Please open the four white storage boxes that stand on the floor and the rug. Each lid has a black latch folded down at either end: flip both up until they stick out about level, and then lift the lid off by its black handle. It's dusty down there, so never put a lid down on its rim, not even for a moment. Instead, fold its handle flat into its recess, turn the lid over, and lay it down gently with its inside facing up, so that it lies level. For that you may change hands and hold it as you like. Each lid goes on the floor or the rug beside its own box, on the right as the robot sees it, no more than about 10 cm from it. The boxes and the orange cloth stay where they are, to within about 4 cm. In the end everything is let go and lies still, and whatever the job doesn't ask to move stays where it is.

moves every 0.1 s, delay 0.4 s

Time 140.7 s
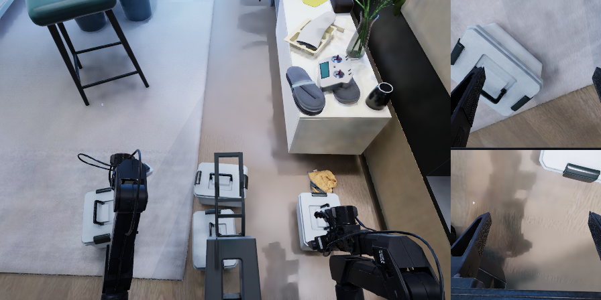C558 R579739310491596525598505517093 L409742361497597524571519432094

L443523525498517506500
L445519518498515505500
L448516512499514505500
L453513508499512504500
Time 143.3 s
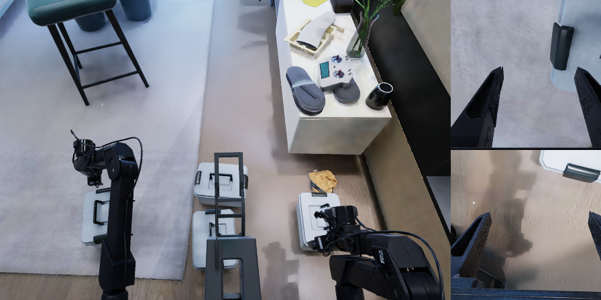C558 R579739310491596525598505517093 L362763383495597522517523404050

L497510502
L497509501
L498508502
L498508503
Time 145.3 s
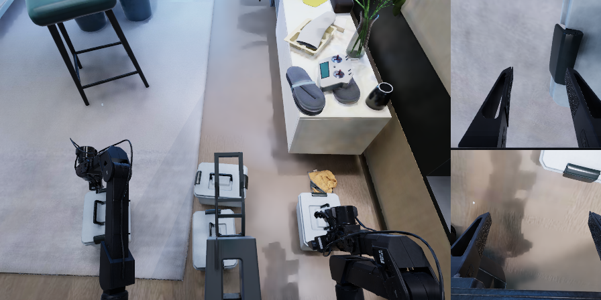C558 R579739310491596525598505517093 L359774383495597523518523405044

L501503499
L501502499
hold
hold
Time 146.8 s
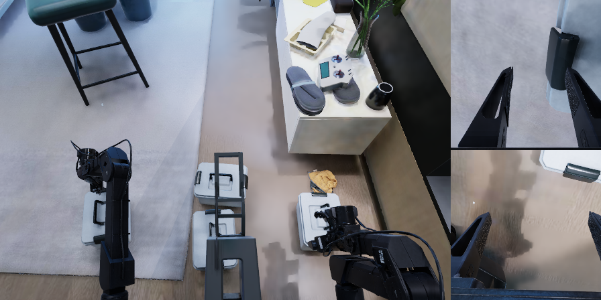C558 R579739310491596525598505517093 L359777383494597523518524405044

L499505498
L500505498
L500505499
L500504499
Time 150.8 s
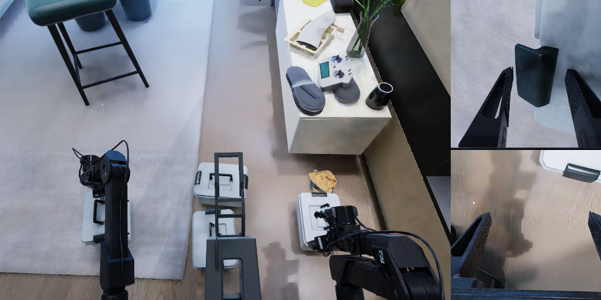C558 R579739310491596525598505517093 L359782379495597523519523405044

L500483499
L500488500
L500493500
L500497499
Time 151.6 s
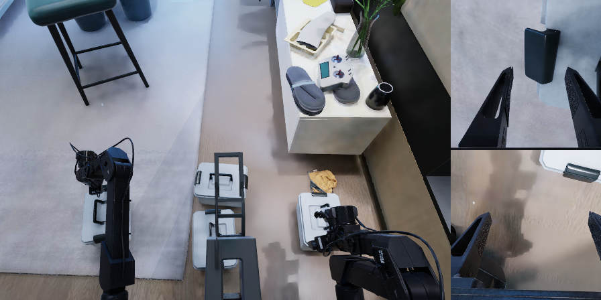C558 R579739310491596525598505517093 L359775379495597523519523405044

hold
hold
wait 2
L502502491497500500500
L510504467491501500500
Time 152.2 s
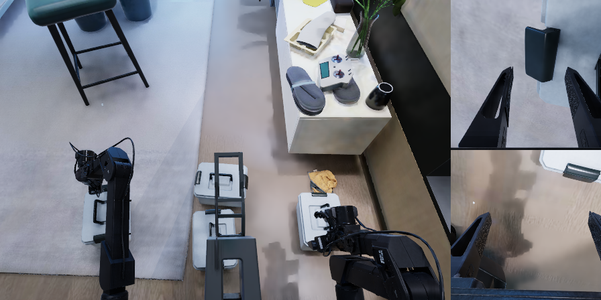C558 R579739310491596525598505517093 L359774379495597523518523405044

L521506440484501499500
L530504423480500497500
L534501425480500495500
L525498447486499496500
L513499476494499498500
L503500495
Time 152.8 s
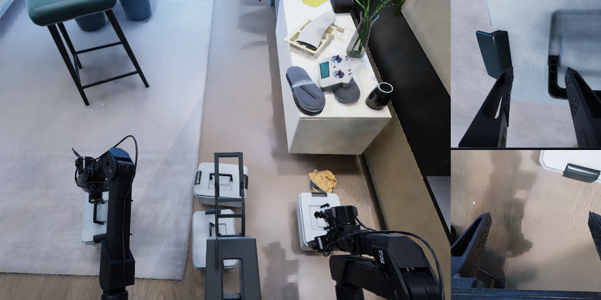C558 R579739310491596525598505517093 L366775359496600505515505401044

hold
hold
hold
L497502492499500500500
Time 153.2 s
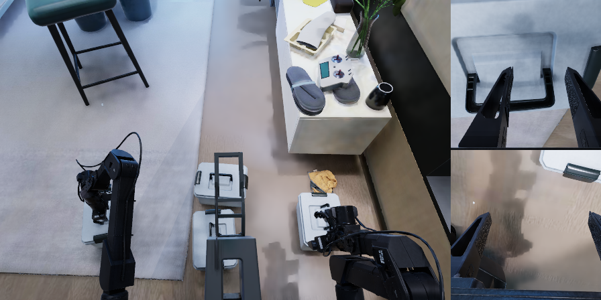C558 R579739310491596525598505517093 L373775346500600492516492402044

L491503469496499500500
L486503444493498500500
L485501426491495499500
L490498430493494499500
L495496452495495500500
L499497478498497500500
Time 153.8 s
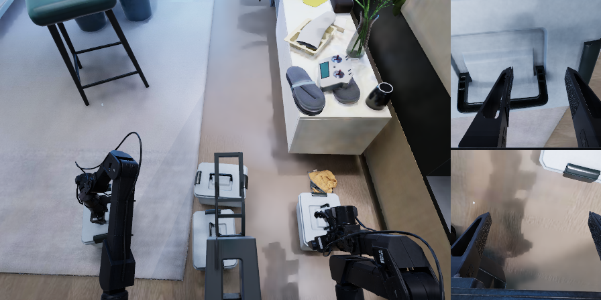C558 R579739310491596525598505517093 L370775337500599489514489402044

L500499495
hold
hold
hold
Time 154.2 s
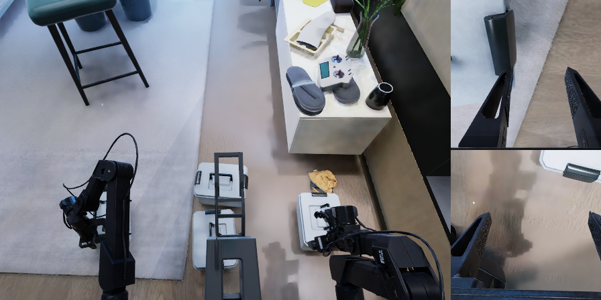C558 R579739310491596525598505517093 L368775316502598481520481404044

hold
L499503502
L499506505
L499508507
L499509507
L499509506499499500500
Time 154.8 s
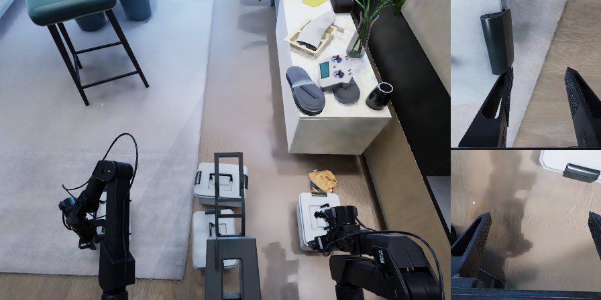C558 R579739310491596525598505517093 L368775317502598482519482404044

L500509505
L500510504
L500511503
L499510502
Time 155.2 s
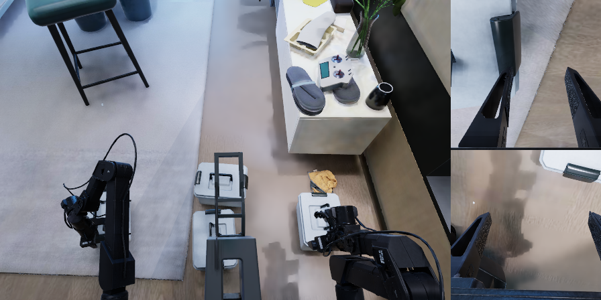C558 R579739310491596525598505517093 L368777319502598482520482404044

L500508501
L500506500
L500504500
L500504501
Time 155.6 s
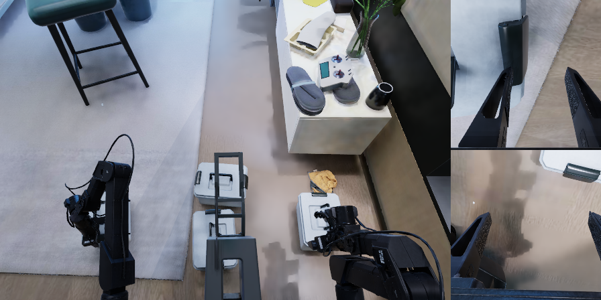C558 R579739310491596525598505517093 L368781320502598482521481404044

L499505501
L500507501
L500508500
L501508498
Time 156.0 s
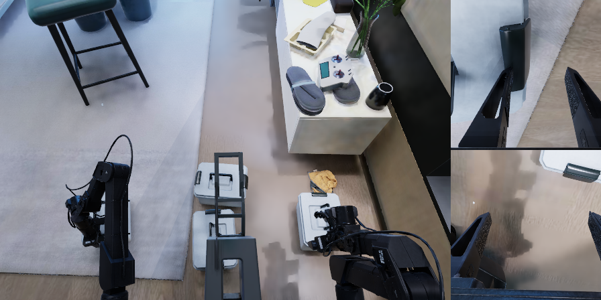C558 R579739310491596525598505517093 L368782320502598481521481404044

L501508496
L501507496
L501506496
L501504497
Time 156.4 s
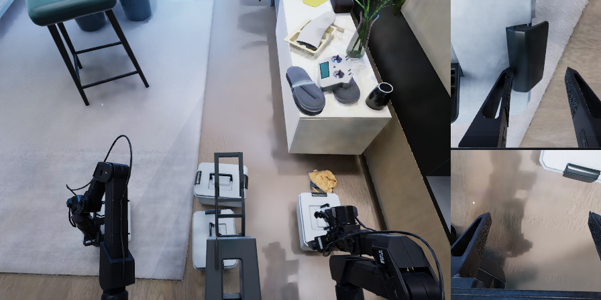C558 R579739310491596525598505517093 L367784322502598483520483404044

L501502497
L500500500
L500498503
L500493503
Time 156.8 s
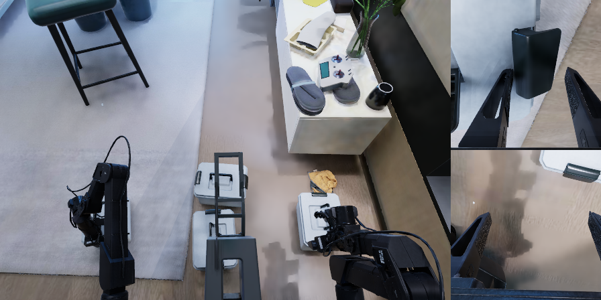C558 R579739310491596525598505517093 L367785321502598483520482404044

L500488503
L500485503
L499485504
L499486503
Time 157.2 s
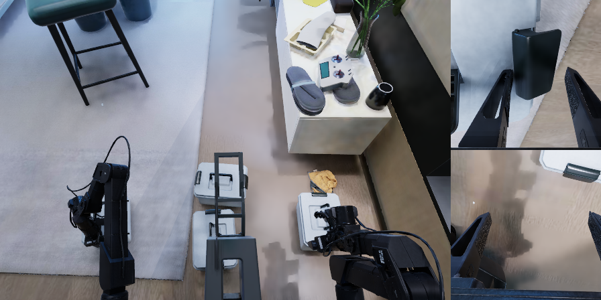C558 R579739310491596525598505517093 L367785321503598481521481404044

L499486502
L500486501
L500486501
L500485501
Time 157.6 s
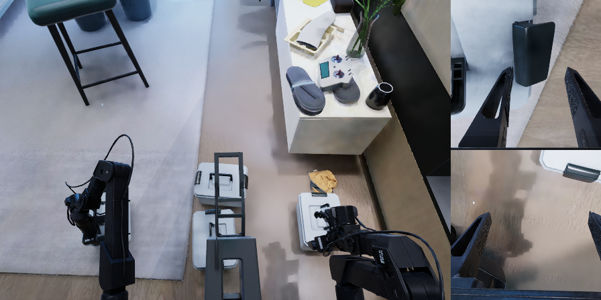C558 R579739310491596525598505517093 L367779322503598481521481404043

L499485501
L499485502
L499486502
L499486502
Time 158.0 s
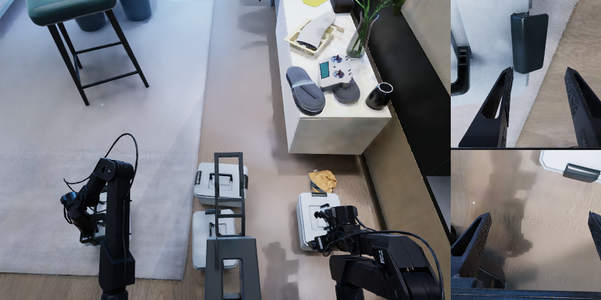C558 R579739310491596525598505517093 L367774322503598481521481404043

L499486501
L500491501
L500496501
hold
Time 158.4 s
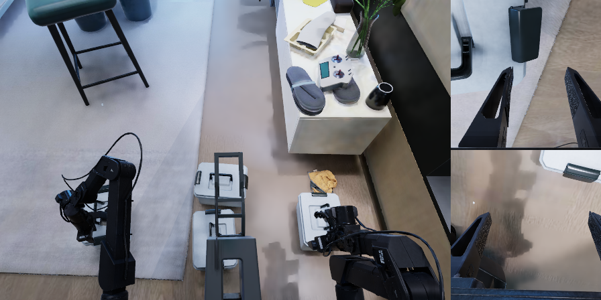C558 R579739310491596525598505517093 L367768322503598481521481404043

hold
hold
L499500502
L497500505500496500500
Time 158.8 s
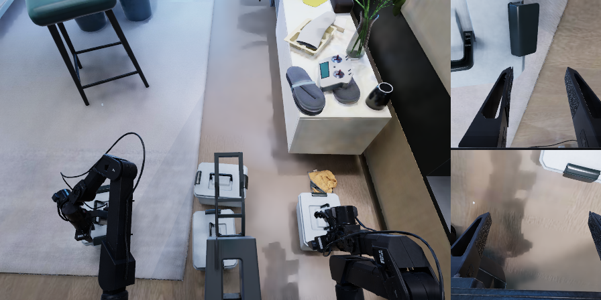C558 R579739310491596525598505517093 L367766322502598481521481404043

L495501509500491500500
L492503514500486501500
L489504516499482501500
L488505519499480500500
L487505522499477500500
L487505524499475500500
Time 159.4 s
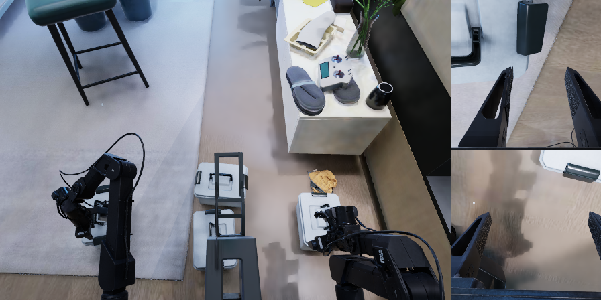C558 R579739310491596525598505517093 L366766325504598481532481407043

L488505526498474500500
L488504526497473500500
L490504526497472500500
L492504524497471500500
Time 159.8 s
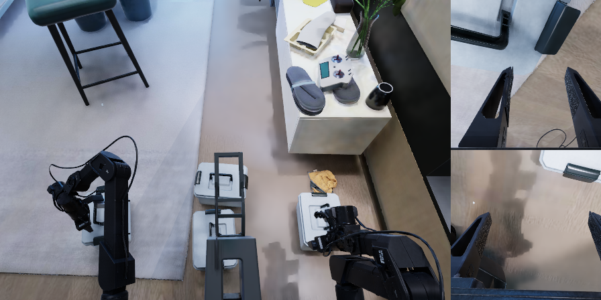C558 R579739310491596525598505517093 L361767333509598482561480423043

L494503523496472500500
L496502521496473500500
L497502520496475500500
L499502517496477500500
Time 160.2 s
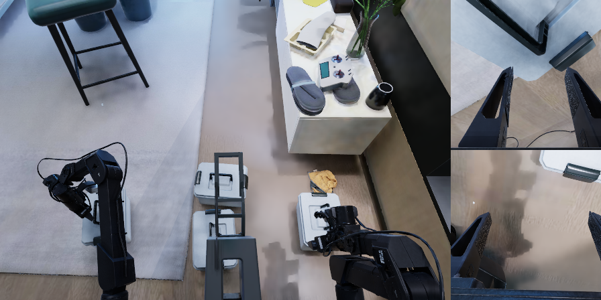C558 R579739310491596525598505517093 L357768343516597484587478457043

L500502514496479500500
L501501511496482499500
L501501509497486499500
L501502506498489500500
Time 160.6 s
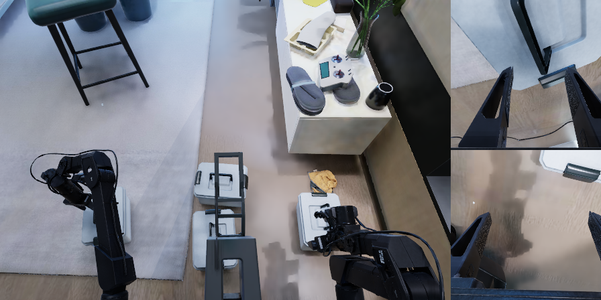C558 R579739310491596525598505517093 L356768351521597485597478494043

L501502503499494500500
L502502501
L501502500
L501502499
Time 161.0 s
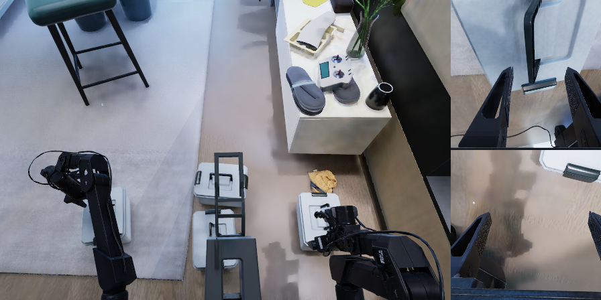C558 R579739310491596525598505517093 L356768355524596486596478516043

L501502499
L501502499
hold
hold
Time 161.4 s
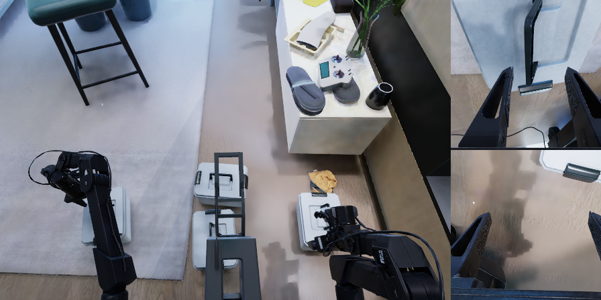C558 R579739310491596525598505517093 L356768355525596486596478517043

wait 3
L501503497
L502507493
L502508491500500499500
L503507491
L502508491
L503508491
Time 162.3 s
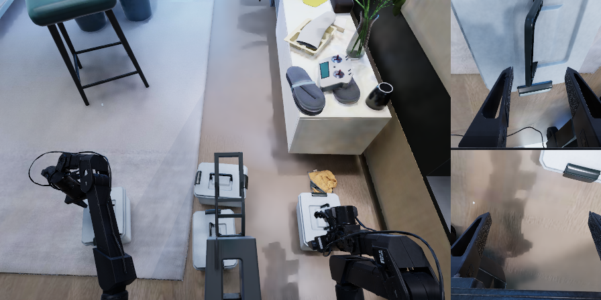C558 R579739310491596525598505517093 L356770353525596486595477519043

L504509494
L504510496
L504510499
L505509500
